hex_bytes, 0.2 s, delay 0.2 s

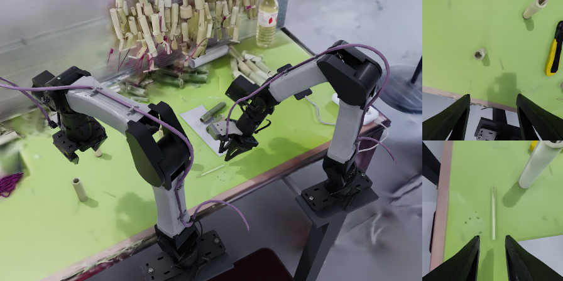R 42 956 782, -54 79 -30, -48 1 88, 28. L -310 810 662, -11 99 10, 70 0 72, 52. Camera 1014, 0 75 66, 100 0 0

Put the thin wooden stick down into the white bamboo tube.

800800800800800800B447FE80480380080080067D
